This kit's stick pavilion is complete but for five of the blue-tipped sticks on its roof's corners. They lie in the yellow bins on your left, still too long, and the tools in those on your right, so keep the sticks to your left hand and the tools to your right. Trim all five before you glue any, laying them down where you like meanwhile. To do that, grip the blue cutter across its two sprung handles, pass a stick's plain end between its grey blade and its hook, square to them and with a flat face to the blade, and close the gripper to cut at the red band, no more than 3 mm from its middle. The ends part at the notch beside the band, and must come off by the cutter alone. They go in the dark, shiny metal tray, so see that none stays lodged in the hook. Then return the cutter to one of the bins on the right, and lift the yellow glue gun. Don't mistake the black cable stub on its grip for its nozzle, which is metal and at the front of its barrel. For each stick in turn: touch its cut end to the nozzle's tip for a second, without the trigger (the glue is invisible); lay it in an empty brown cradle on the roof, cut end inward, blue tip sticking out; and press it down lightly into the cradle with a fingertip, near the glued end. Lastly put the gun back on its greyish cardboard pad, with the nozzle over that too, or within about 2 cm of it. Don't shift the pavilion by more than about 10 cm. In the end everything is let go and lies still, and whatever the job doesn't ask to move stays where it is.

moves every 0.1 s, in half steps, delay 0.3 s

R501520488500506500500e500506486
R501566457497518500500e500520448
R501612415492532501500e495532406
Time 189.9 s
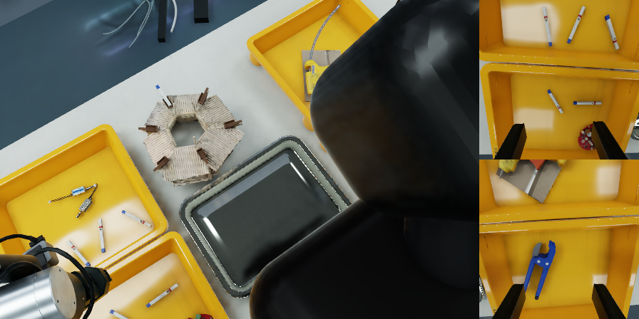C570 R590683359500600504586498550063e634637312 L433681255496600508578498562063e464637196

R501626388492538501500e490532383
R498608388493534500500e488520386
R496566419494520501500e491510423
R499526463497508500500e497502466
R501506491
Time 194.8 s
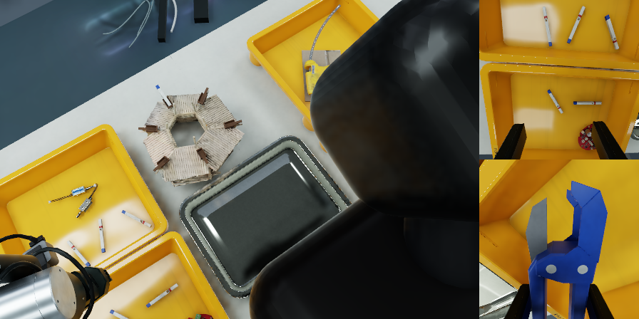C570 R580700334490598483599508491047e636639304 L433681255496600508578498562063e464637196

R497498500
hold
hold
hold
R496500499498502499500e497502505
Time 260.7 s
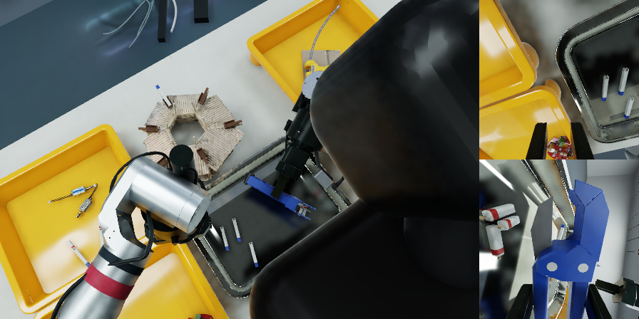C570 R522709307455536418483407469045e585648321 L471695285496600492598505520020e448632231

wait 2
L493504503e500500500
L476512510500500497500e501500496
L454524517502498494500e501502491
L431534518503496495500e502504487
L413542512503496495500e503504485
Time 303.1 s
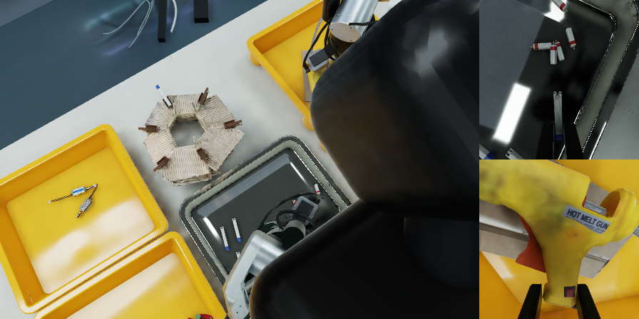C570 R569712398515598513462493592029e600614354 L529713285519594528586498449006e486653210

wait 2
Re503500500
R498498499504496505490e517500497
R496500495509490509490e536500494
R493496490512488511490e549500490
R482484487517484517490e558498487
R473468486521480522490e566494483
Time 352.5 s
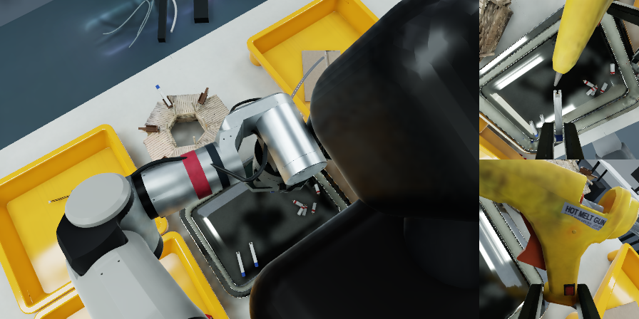C570 R533702344424554537511455589029e632643287 L518688309500600500600500506006e463620276

L499500504
L501500506
L501500506
L501500506
L501500506
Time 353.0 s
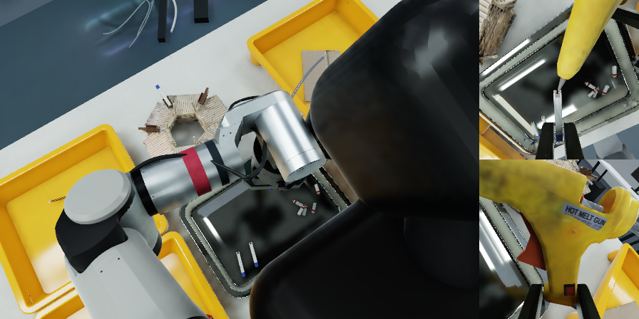C570 R533702344424554537511455589029e632643287 L518688310500600500600500506006e463618276

L499500504e497488505
Le497488505
L498500503
hold
hold
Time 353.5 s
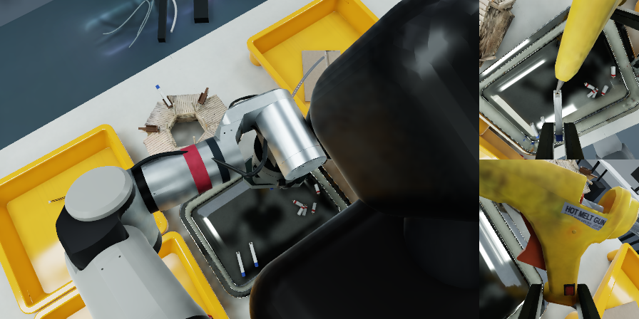C570 R533702344424554537511455588029e632643287 L518688310500600499600500505006e463618277

hold
hold
hold
hold
hold
hold
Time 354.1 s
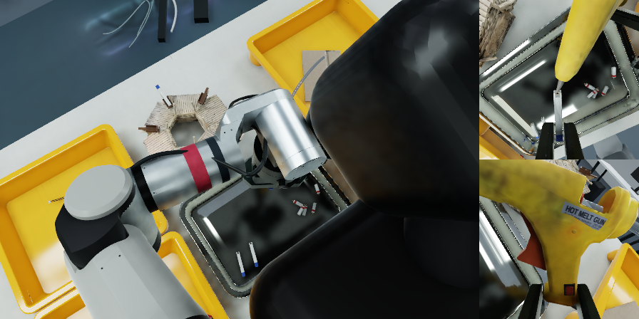C570 R533702344424554537511455588029e632643287 L518688310500600500600500506006e463617277

hold
hold
hold
hold
hold
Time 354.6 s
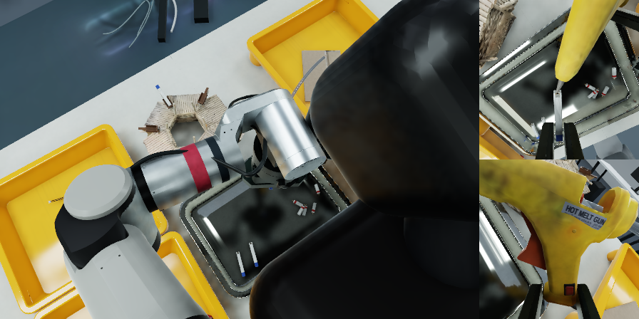C570 R533702344424554537511455588029e632643287 L518688310500600500600500506006e463617277

hold
L497496498500506500495e497498498
L485490487496518502495e489494495
L471480472492534504495e481488492
R502502504 L459474461487546508495e476484488
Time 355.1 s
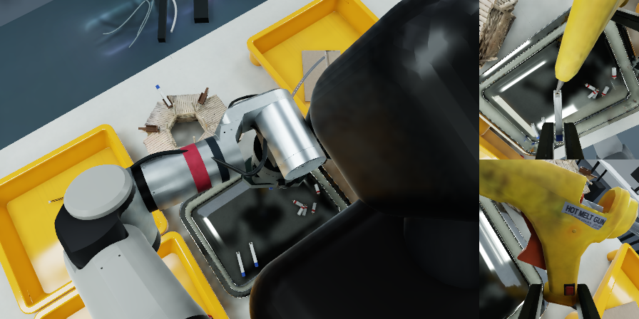C570 R533702344424554537511455588029e632643287 L518688310500600500600500505006e463617277

R501500506 L456470452483552507495e475484487
R501498506 L454468450484554506495e472482485
R500498503 L456470454485550504495e474482484
L466476461488540504495e481486489
L481484475490524503495e490492493
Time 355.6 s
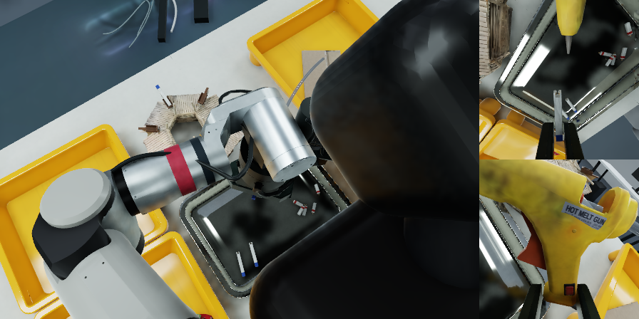C570 R533703343424554537511455589029e632643287 L508682302493599492595504468006e458614275

L493494485494510501495e497498498
L499498494
L501500496
L502500494
L502500494
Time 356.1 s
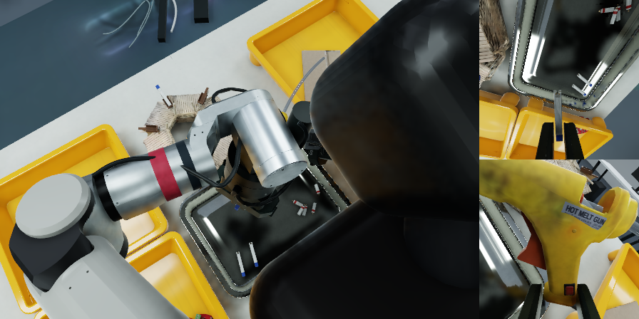C570 R533702344424554537511455589029e632643287 L502678296488598487584503446006e454611273

L502500494
L501500496
hold
L498500503e498502499
L485502518e496502495
L466504537501500498495e493504490
L446506552503500500495e489504485
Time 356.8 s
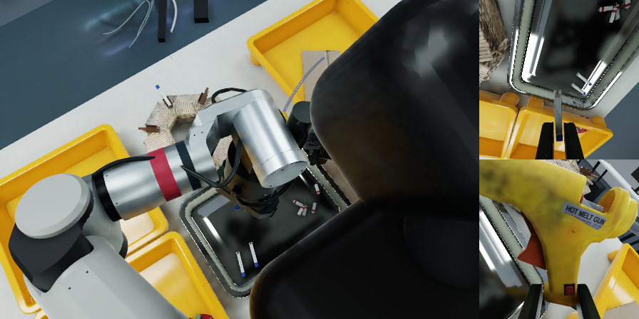C570 R533702344424554537511455589029e632643287 L502678296488598486584502445006e454611273

L428506560502500501495e487504484
L414506559500500500495e487504484
L400506552500500500495e485504480
L392508541499500502495e483504478
L394508528497500500495e487504481
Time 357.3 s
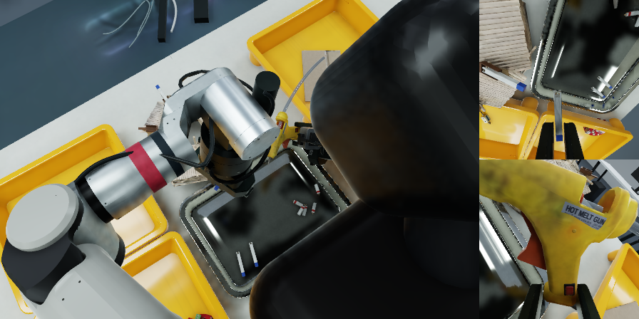C570 R533702344424554537511455589029e632643287 L490679308489599487582502442006e452612270

L401506516496500499495e488504482
L412506506e490504483
L431506500496498499495e492502487
L458504497e497502493
L484502498e498502496
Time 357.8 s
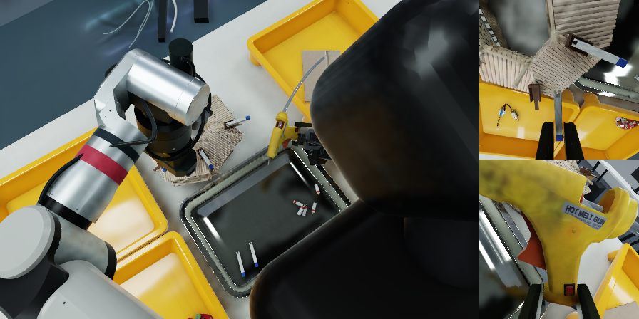C570 R533702344424554537511455589029e632643287 L464680316488598486580501440006e449613265

L496500499
hold
hold
hold
L497510500
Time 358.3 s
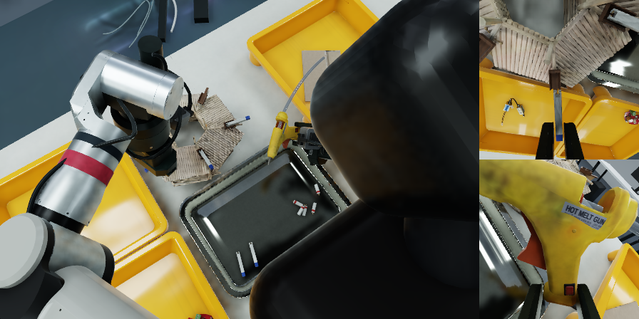C570 R533702344424554537511455589029e632643287 L457681316489598484580499440006e448613264

L496518499
L498524499
L498522499e498490503
L501520498500502500495e497484505
L496514499
L497510500
L498508499
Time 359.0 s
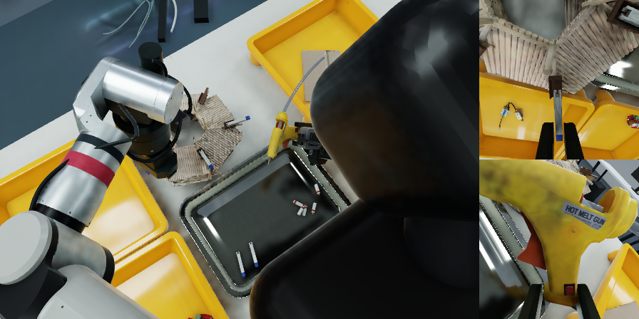C570 R533702344424554537511455589029e632643287 L456685316489598484580499440006e448613264

L500512500
L501510498
L501510498e498490506
L501510498e498488506
L497504500
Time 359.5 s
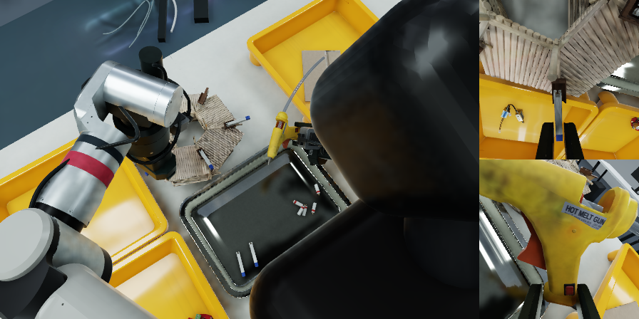C570 R533702344424554537511455589029e632643287 L456687316489598484580500440006e448612264

L499504502
hold
L500502500500500500515
L500502500500502500515
L500502500500502500511
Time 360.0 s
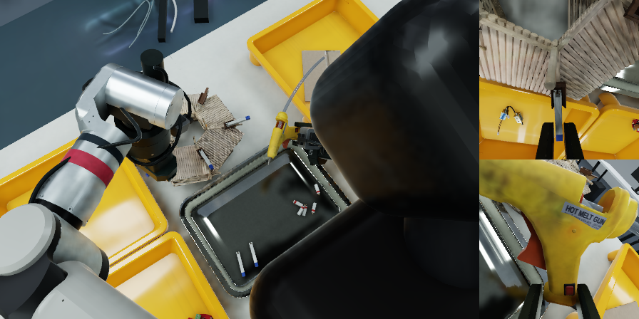C570 R533702344424554537511455589029e632643287 L456689316489598484580499440006e448611265

hold
hold
hold
hold
L500488500
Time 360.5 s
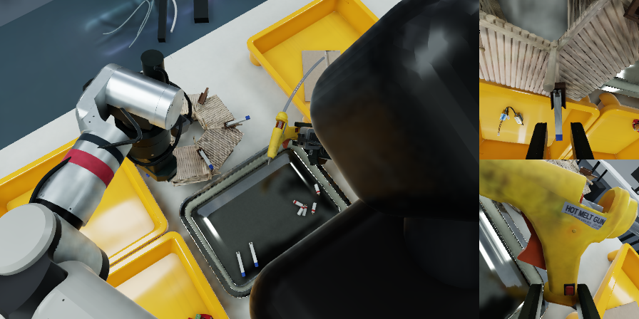C570 R533702344424554537511455589029e632643287 L456689316489598484580499440019e448611265

L500476500
L502474501
L502486501
L500496500e498488503
Le498490503
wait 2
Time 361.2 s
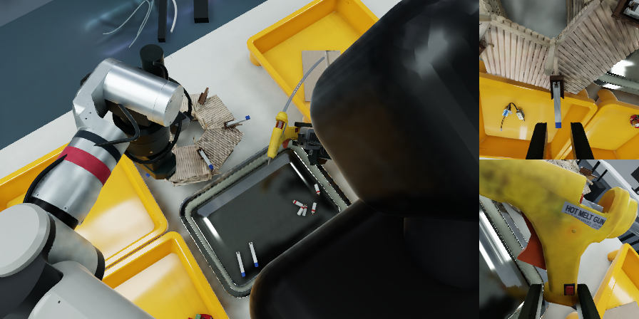C570 R533702344424554537511455589029e632643287 L456686316489598484579499439019e447610265

hold
L517506510503498500500e508512506
L549520527508498496500e524536512
L562524529509500491500e529542511
L535514513503500495500e515524506
L508504503
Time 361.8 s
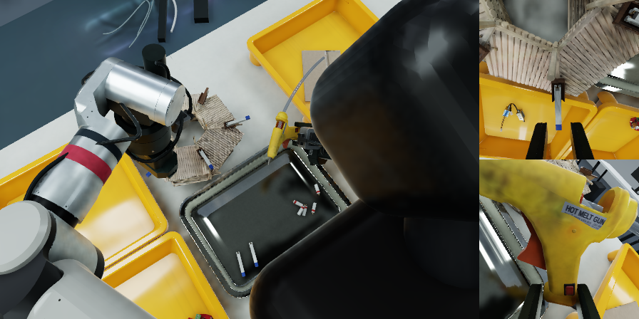C570 R533702344424554537511455589029e632643287 L458687318489598486580501440019e448610266

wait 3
L500502500
L500504500
L500506497
L500506497
L498506499
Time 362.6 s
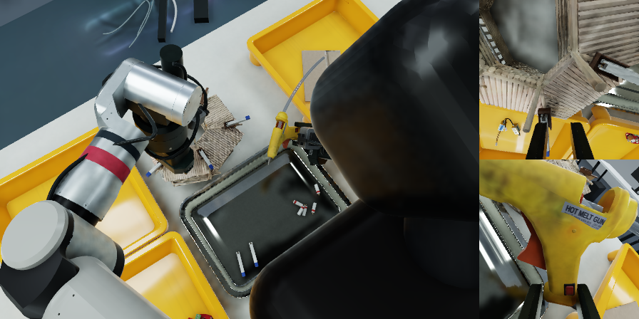C570 R533702344424554537511455589029e632643287 L464689320491599489580500440019e451614267

L498506499
L500506497
L500506497e496490502
L500506497e496488502
L498504496
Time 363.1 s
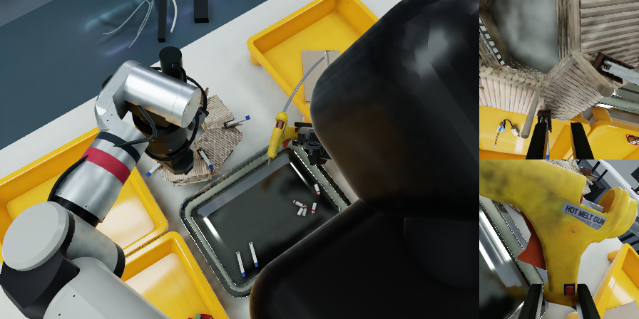C570 R533702344424554537511455589029e632643287 L464690320491599489580500440019e451615267

L498504496
L500504497
L500504497
L498504496
L498504496
L500504497
L500504497
L498504496
L498504496
L500504497
L500504497
L498504496
L500504497
L500502497
hold
L500500497
hold
L500498497
L500488497
L500476497
L499482502
L499492504
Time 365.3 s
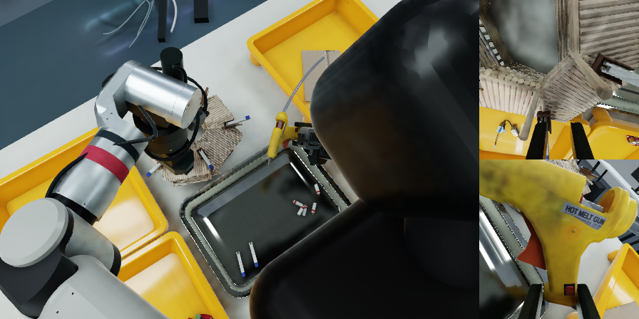C570 R533702344424554537511455589029e632643287 L464690320491599489580500440020e450613267

hold
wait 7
L510502493e498502496
L532506471499496502500e497510490
L559512444496492502500e498522482
L578514425495492504500e499528477
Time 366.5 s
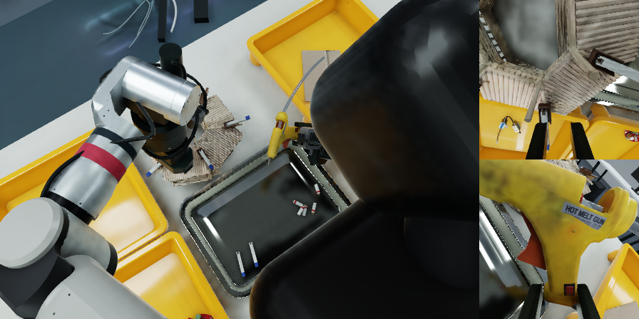C570 R533702344424554537511455589029e632643287 L464687320491599489580500440020e450612267

L578508421498492503500e499528477
L565504429500494503500e499524477
L541502453e499516484
L518502478e500506493
L503502492
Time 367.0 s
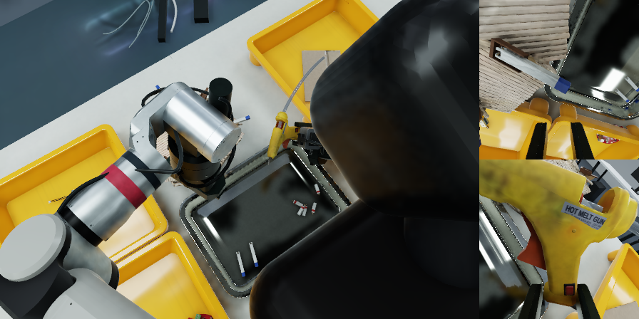C570 R533702344424554537511455589029e632643287 L480689305490599487585502447020e449617263

L501502496
L500504497
L501504496
L502502497
L501502498
L502504497500498500500e501504498
L507516490500492500500e503512492
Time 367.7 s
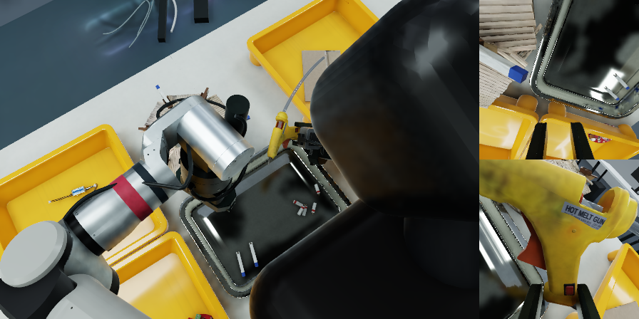C570 R533702344424554537511455589029e632643287 L484689301489599487585502448020e449619261

L517530480502482501500e506524485
L525542468504476501500e509534477
L533548460504472501500e512542469
L541552453503466500500e517548466
L550554447504462498500e520550461
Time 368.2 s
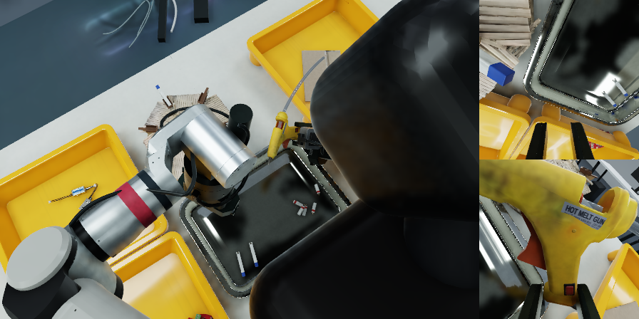C570 R533702344424554537511455589029e632643287 L485693298489599487590504457020e450622259

L554552445505460496500e521548456
L556548444505460496500e523546453
L558540446505460496500e526544452
L559534448505462493500e525538454
L554526455505466493500e523532457
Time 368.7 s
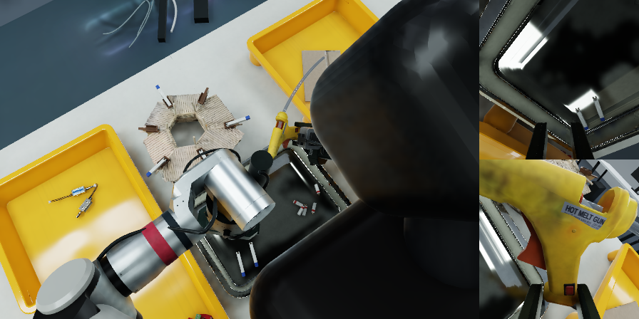C570 R533702344424554537511455589029e632643287 L496706286494599490599505491020e454634249

L545518464503470495500e521526463
L536512474502478494500e517518473
L523506485501488496500e510510485
L509502494e506504495
L506500499
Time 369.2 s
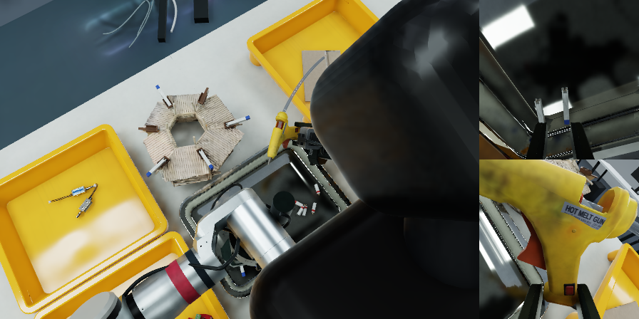C570 R533702344424554537511455589029e632643287 L509714275500600493597501523020e460642239

hold
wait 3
L500510500
L500518500
L500522497
L501520498
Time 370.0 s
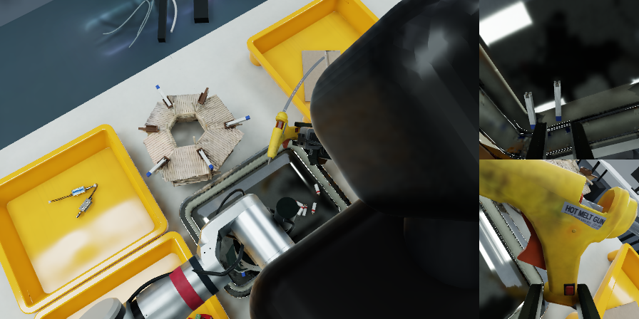C570 R533702344424554537511455589029e632643287 L511714274502600493596500527020e461643237

L500518497
L501514498
L500512500
L500508500
L498506499
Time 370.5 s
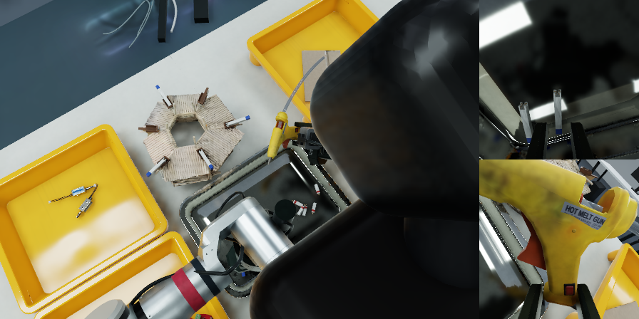C570 R533702344424554537511455589029e632643287 L511719274502600493596500527020e462644236

L500504497500500500481
L501502498500500500481e495496507
L501500498500500500492e494496508
L498500499500500500495
L498500499500500500495
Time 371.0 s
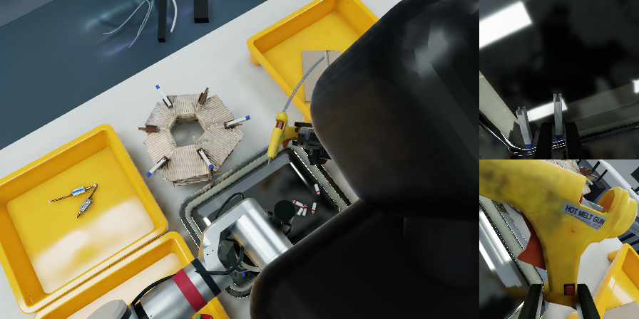C570 R533702344424554537511455589029e632643287 L511720274502600494596500527007e462644236

L500500500500500500495
L500488500
L500476500
L498470503
L498470503
L499480504
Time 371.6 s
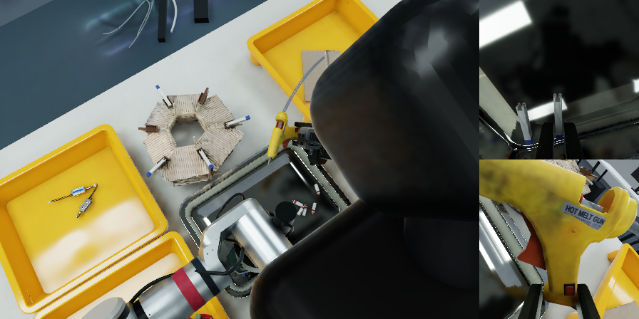C570 R533702344424554537511455589029e632643287 L511719273502600493596500527006e462644237

L499492504
L498498503
Le496494509
Le496494509
hold
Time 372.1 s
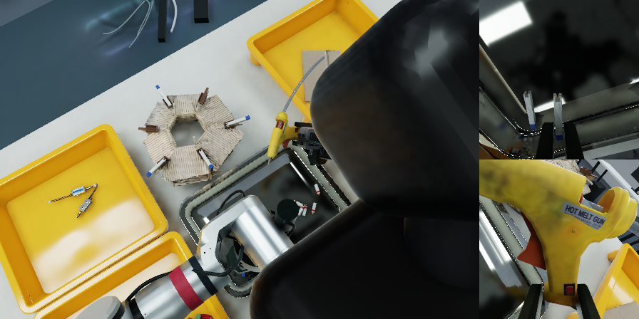C570 R533702344424554537511455589029e632643287 L511714274502600493596500526006e460643237

hold
hold
L505482528e502494531
L515448576502504501495e509484577
L519438592504506501495e514480588
L512464552e507488546
